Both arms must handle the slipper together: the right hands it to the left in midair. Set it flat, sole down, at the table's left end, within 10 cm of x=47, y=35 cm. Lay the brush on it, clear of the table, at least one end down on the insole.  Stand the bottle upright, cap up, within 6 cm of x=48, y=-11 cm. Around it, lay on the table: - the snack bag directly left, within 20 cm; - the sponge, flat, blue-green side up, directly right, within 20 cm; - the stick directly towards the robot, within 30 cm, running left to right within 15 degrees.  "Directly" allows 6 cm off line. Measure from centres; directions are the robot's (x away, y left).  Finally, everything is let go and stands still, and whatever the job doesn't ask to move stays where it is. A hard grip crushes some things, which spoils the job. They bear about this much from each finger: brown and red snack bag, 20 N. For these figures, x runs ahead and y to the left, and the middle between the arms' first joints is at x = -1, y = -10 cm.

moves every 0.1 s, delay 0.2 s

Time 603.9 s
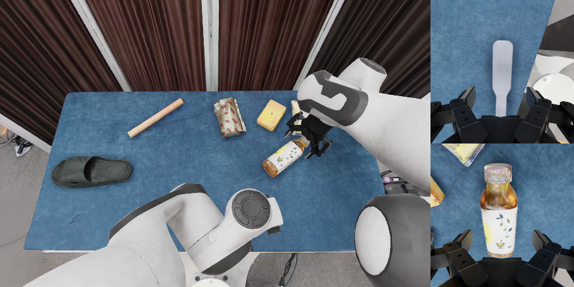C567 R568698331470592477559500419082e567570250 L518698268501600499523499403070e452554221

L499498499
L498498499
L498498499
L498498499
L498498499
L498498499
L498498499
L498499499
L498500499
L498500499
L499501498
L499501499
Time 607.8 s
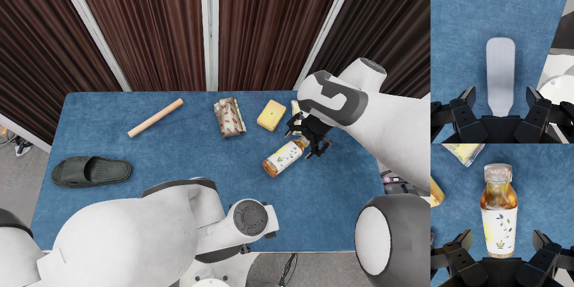C567 R568698331470593477559500419082e567570250 L519713267499600501521501402070e457560237

hold
L500498500
L499497500
L498498500
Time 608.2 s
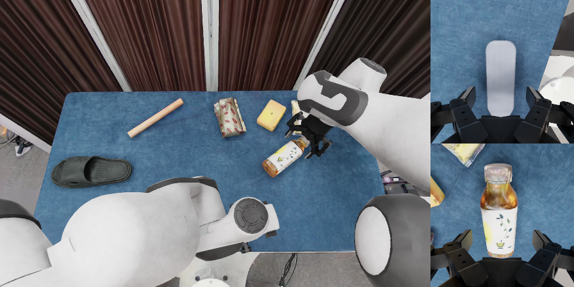C567 R568698331470593477559500419082e567570250 L520715267500600500521500402070e458561239

L498498500
L498498500
L498498500
L498498500
L498498500
L498498500
L498498500
L498498499
L498499499
L498500499
L498500499
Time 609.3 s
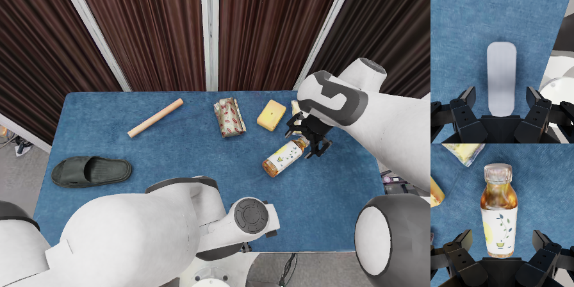C567 R568698331470593477559500419082e567570250 L520714268500600500521500402070e458561239

hold
hold
hold
hold
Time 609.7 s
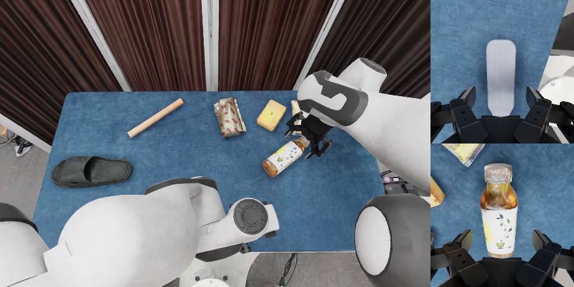C567 R568698331470593477559500419082e567570250 L519714268500600500521500402070e458561238

L500500500499500500460
L500500500499500500460
L500500500499500500460
L500500500499500500460
L500500500499500500460
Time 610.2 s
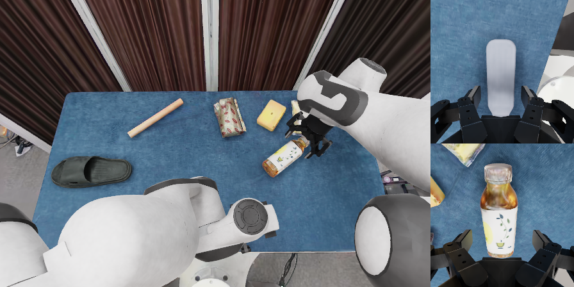C567 R568698331470593477559500419082e567570250 L519714268500600500521500402052e458561238

L501500500499500500463
L501500499499500500465
L501501499499501500465
L501501499500501500465
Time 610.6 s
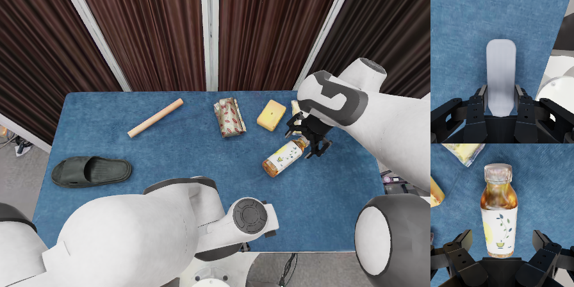C567 R568698331470593477559500419082e567570250 L519714268500600500521500402036e458561238

hold
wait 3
L500489500
L500477500
L488462505500501501490
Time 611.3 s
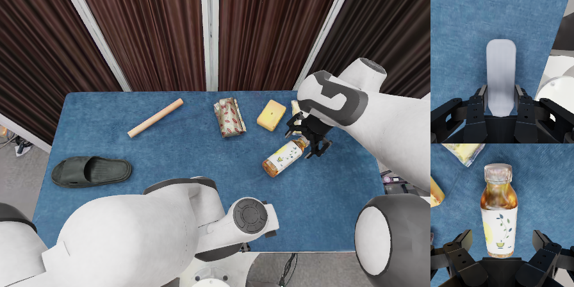C567 R568698331470593477559500419082e567570250 L519714268500600500521500402036e457560238

L473450513
L459454519503501502490
L449462522504502503490
L445472520504502503490
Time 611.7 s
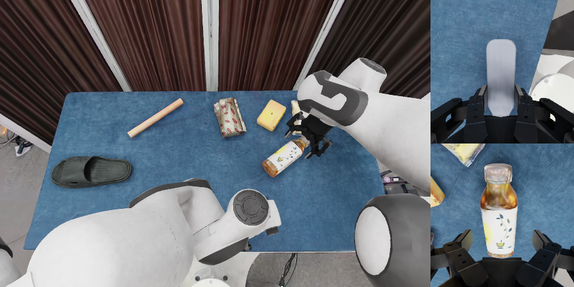C567 R568698331470593477559500419082e567570250 L518706268501600496520496402036e454557231

L459482513503501502490
L461486513502501502490
L460487515
L455487518501501502490
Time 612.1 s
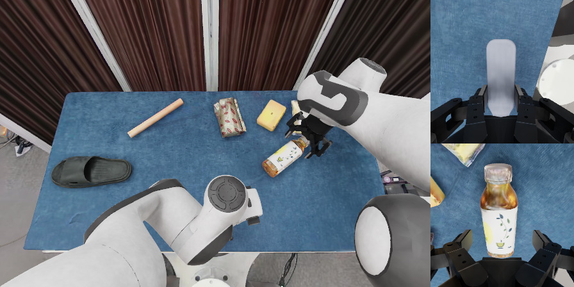C567 R568698331470593477559500419082e567570250 L505698274499600498518499402036e449553218

L463489516
L462489516502501502490
L461489516
L456488518501502502490
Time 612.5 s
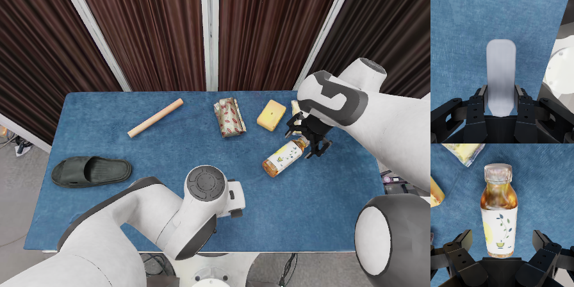C567 R568698331470593477559500419082e567570250 L495696279497600498517499401036e447552213

L464490515
L462490516
L461491516501501502490
L455490518501502503490
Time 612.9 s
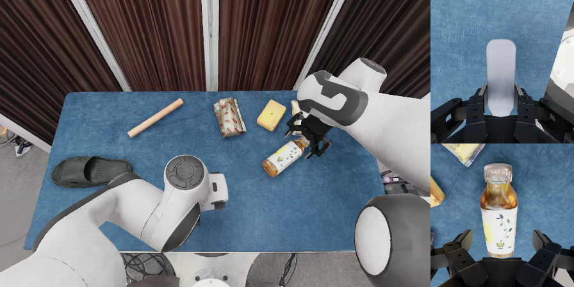C567 R568698331470593477559500419082e567570250 L484694283496600498515499401036e445551211

L463492514501501503490
L461492516502502503490
L459492517502502503490
L453492519501503504490
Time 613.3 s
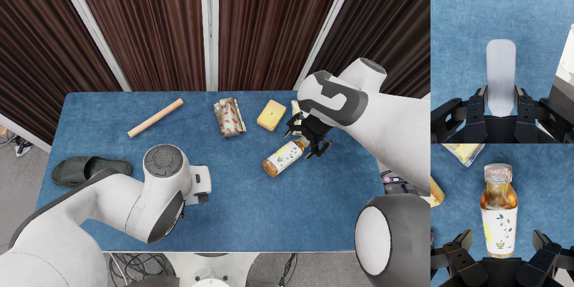C567 R568698331470593477559500419082e567570250 L474692288495600498515498401036e443551210

L461493515501502504490
L460493516501502504490
L459493518501502504490
L454492521501503504490
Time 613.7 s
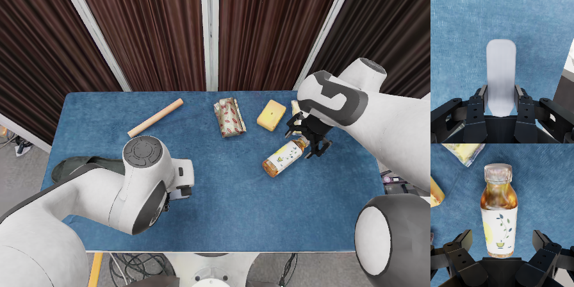C567 R568698331470593477559500419082e567570250 L464691292493600498513499401036e442551210

L463493518501502503490
L462493519501502503490
L461494520500502503490
L455495523500503503490
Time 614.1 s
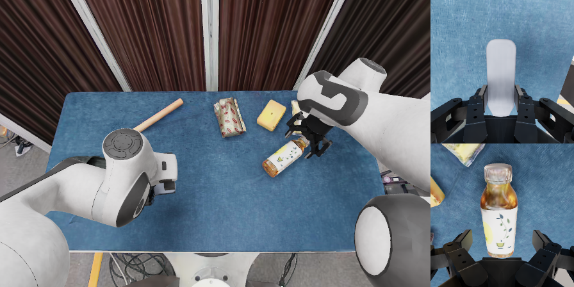C567 R568698331470593477559500419082e567570250 L454690296491600499511500401036e441551211

L464496520500502503490
L462499521500502503490
L461501521499502503490
L456501524499503503490
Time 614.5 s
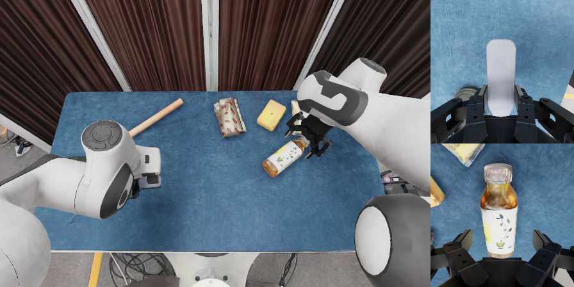C567 R568698331470593477559500419082e567570250 L443689300490599500510501400036e439551212

L464502521499502502490
L462503522499502503490
L460504523499502503490
L455504525499502503490
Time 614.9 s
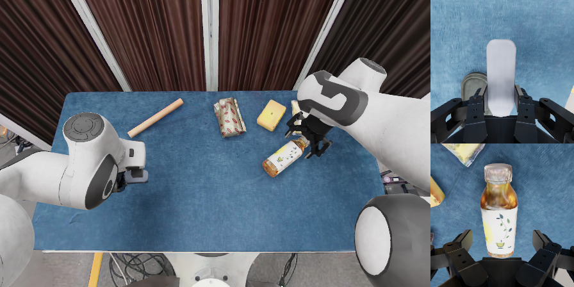C567 R568698331470593477559500419082e567570250 L432688305488599500508500400036e437551216

L463504521
L461507522499502502490
L459510523500502503490
L455512525500502503490
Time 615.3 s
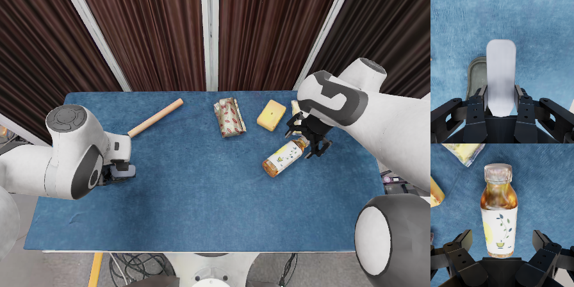C567 R568698331470593477559500419082e567570250 L423688309487599499507500400036e435552220

L457519525500502503490
L462524523501502502490
L473523519
L484524515
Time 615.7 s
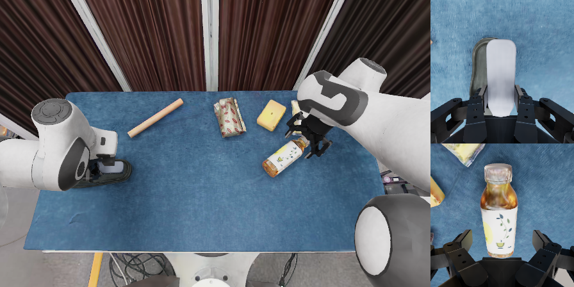C567 R568698331470593477559500419082e567570250 L411691314485599498505499400036e431553227

L490523512
L493517511
L493516510
L493515510
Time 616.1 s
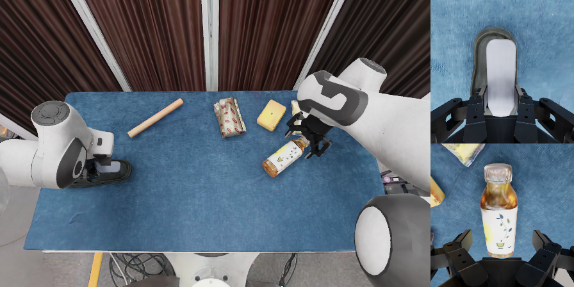C567 R568698331470593477559500419082e567570250 L407696316485599498504498400036e428555233

L493514509502499502490
L494512509502499502490
L494512509502498502490
L494512509502498502490
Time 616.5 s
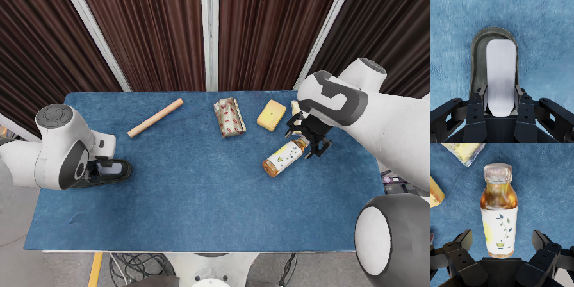C567 R568698331470593477559500419082e567570250 L407701316485599497502498400036e427557236

L494513509503498502490
L495513509503498502490
L495511509502498502490
L496508509502498502490
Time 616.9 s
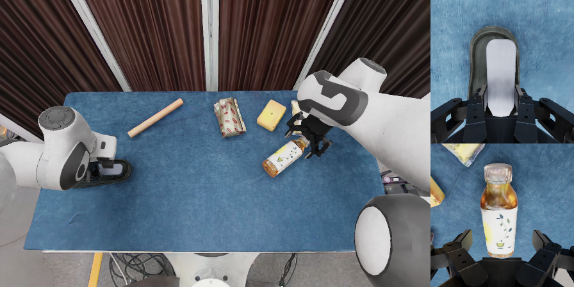C567 R568698331470593477559500419082e567570250 L407703316485599497502498400036e426558238

L496505509502499502490
L496504509503499502490
L496503508503499502490
L496503508503498502490
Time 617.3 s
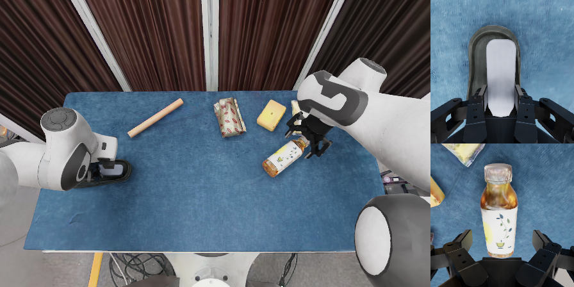C567 R568698331470593477559500419082e567570250 L406705316485599497502497400036e426558240

L497503506
L498503505
L499502503
hold
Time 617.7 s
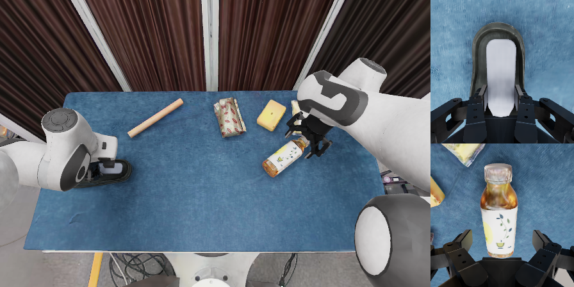C567 R568698331470593477559500419082e567570250 L405705318484599499503500400036e426559241

hold
hold
hold
L500499500500500500519
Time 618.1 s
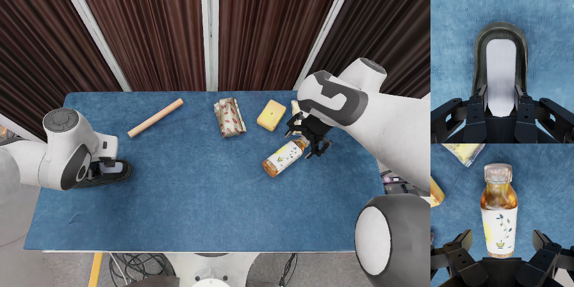C567 R568698331470593477559500419082e567570250 L405706318484599499504500400036e425559242

L500499499500500500519
L500499499500500500519
L500499499500500500512
hold
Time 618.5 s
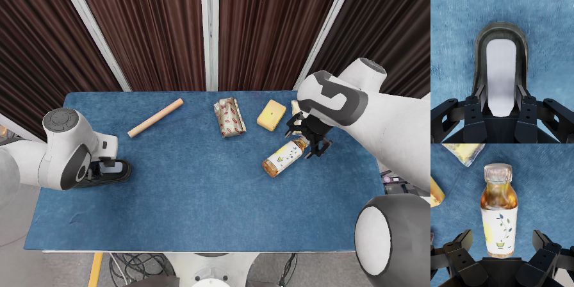C567 R568698331470593477559500419082e567570250 L405706318483599499504500400047e425559242

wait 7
L502488499
L504477499
L510465504500498500500
L516456506499497499500
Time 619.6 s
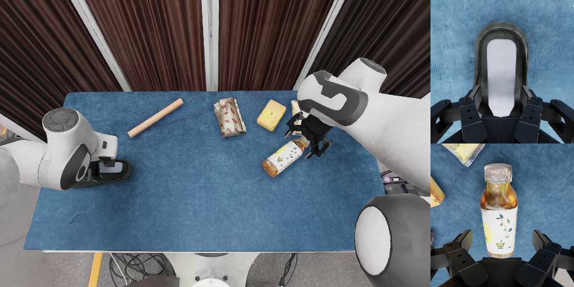C567 R568698331470593477559500419082e567570250 L405705319483599500504501400055e426559241

L519456507499496498500
L525463516499494497508
L528472523499492496508
L531480530498491495505
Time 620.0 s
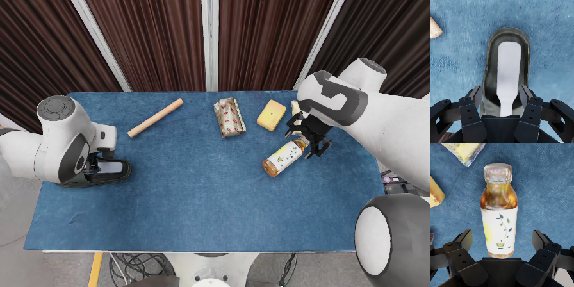C567 R568698331470593477559500419082e567570250 L407696321483598501507502400055e428556235

L533488535498489495500
L534494539498487494500
L534500541498486494500
L534504543498486494500
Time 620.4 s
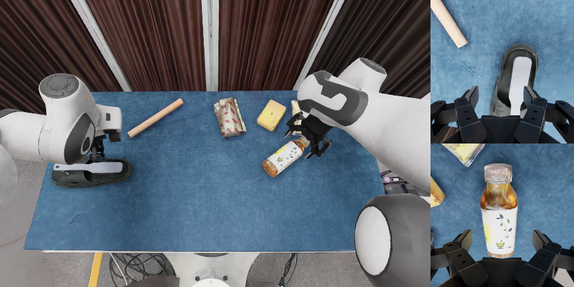C567 R568698331470593477559500419082e567570250 L415686330485599501516504401062e431556234

L534507544498485493500
L534508544498485493500
R497506499 L534509544498485493500
R495512499 L534510545498485493500
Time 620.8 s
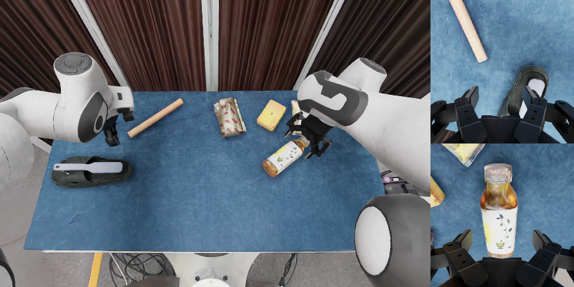C567 R568698331470593477559500419082e567570250 L424685341488599501530505405062e431559241

R492517498 L534511545498486493500
R490520497 L534513545498486493500
R489521496 L535515545498486493500
R489520496 L535517544498487494500
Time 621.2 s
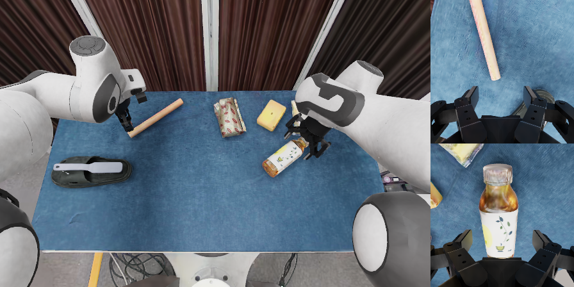C567 R568701331470593477559499419082e567571251 L432686353492600501543505410062e432563250

R490518496 L532521540498488494500
R492514497 L528524534498490494500
R493511498 L522524528497492494500
R494508498 L518522523497493495500
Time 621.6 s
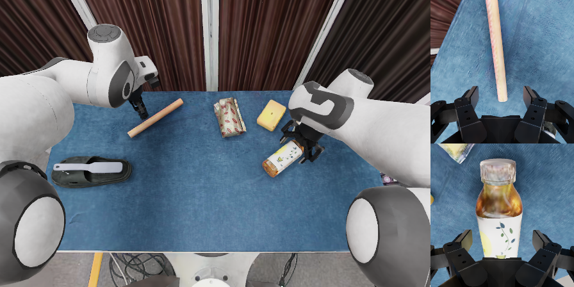C567 R566708329470593477559499419082e567573253 L440689364495600502553505415062e433570259

R494507499 L515518519497494496500
R495504499 L513512514498495496500
R494504499 L511511509498497496500
R494505499 L509511505498498496500
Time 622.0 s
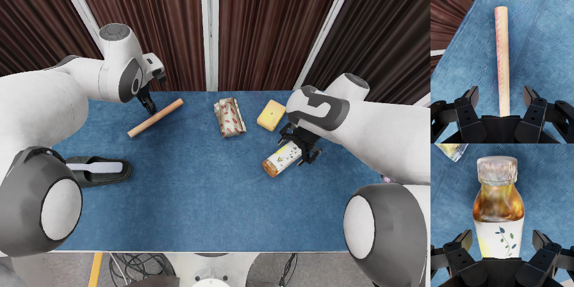C567 R565710329470593477559499419082e567574254 L443694370497600502558503418062e434575265

R494506499 L507512503498498497500
R494506499 L507513503498498497500
R494506498 L507514504498498497500
R494506499 L507514505499498497500
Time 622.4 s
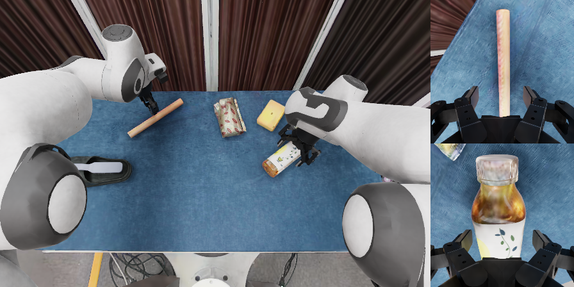C567 R564712328470593477559499419082e567575254 L444697371497600501559503419062e434577267

R494504499 L507512505499498497500
R495502500 L507509505499498497500
R495501500 L506506505499498497500
R496500500 L506505505500499497500
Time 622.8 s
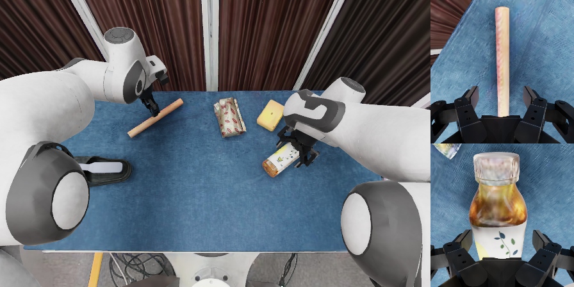C567 R564713328470593477559499419082e567575255 L444699371497600500560502420062e434579268

R496500500 L506504505500499497500
R496500500 L507505504500499497500
R496500500 L506504504
R498500500 L504504503
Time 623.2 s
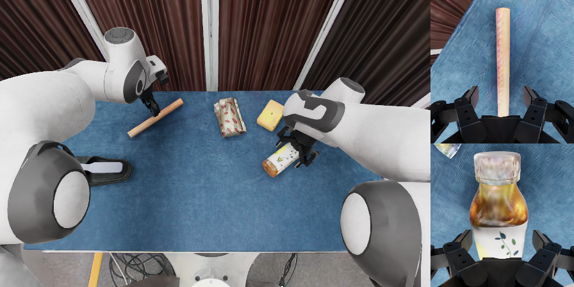C567 R564714328470593477559499419082e567575255 L445700372498600500561501421062e434579268

L501502502
hold
hold
hold
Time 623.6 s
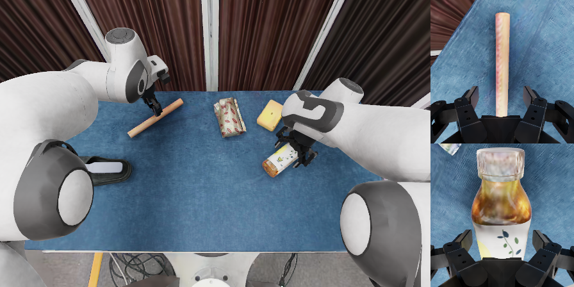C567 R563714328470593477559499419082e566575255 L446701372500600500562500421062e435580269

hold
hold
hold
R501499499500500500460
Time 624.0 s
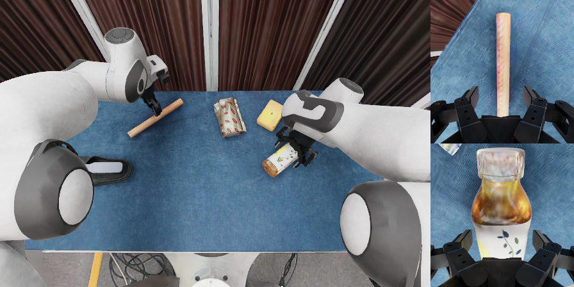C567 R563714328470593477559500419082e566575255 L446701373500600500561500421062e435580269

R500499499500500500460
R500499499500500500460
R500499500500500500460
R500499499500500500460
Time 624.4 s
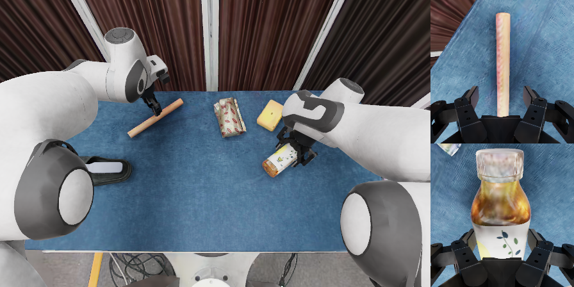C567 R563714328470593477559500419069e567575255 L446701373500600500561500421062e435580269

R500499499500500500460
R500499499500500500460
R500499499500500500460
hold
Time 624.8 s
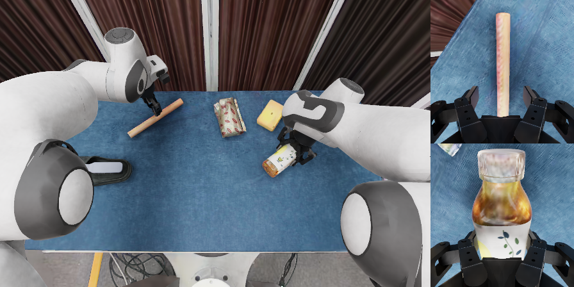C567 R563714328470593477559500419058e567575255 L446701373500600500561500421062e435580269

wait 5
R500487499
R500474499
R494458499504500495490
R489443500507500490490
R478440498511501483490
R469444496514501478490
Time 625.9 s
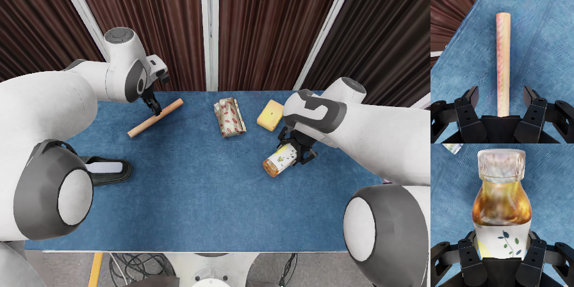C567 R563710328470593479559501419058e566573252 L446701373500600500561500421062e435580269

R463455493515502476490
R461463491516502476490
R465470491516503476490
R469473494517503476490
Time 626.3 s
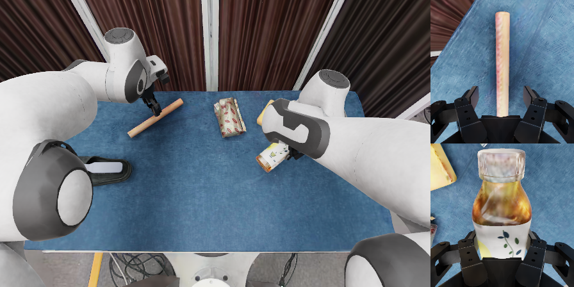C567 R553697328489599491560500420058e559563240 L446701372500600500561500421062e435580269

R471475497518504477490
R471475500519504477490
R471476503519504478490
R470476505520503478490
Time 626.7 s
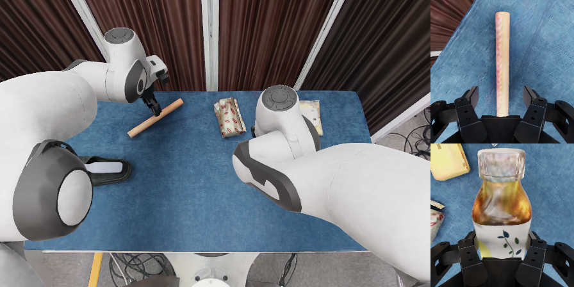C567 R542693325514599506560496420058e552559231 L446701372500600500561500421062e435580269

R471476507520503478490
R473475507520504477490
R473474509520505476490
R472473512521505475490
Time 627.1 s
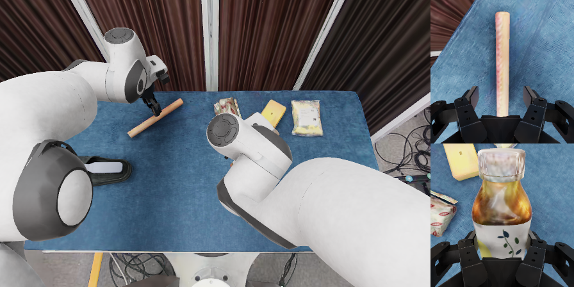C567 R531690322534592521560497420058e547558228 L446701372500600500561500421062e435580269

R468474517522504475490
R464477520523504475490
R459481521523503475490
R456484522524503475490
